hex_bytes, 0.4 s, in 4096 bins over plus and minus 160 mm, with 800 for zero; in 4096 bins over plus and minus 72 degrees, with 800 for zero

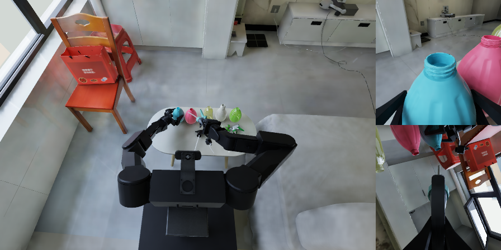R 84 951 587, -49 36 80, -85 -40 -34, 11. L -77 1178 791, 69 13 71, 72 0 -69, 79. Camera 1261, -1 86 50, 100 1 0

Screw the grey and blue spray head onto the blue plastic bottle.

800800800800800800FFFA5281A60C7F17D08DE610
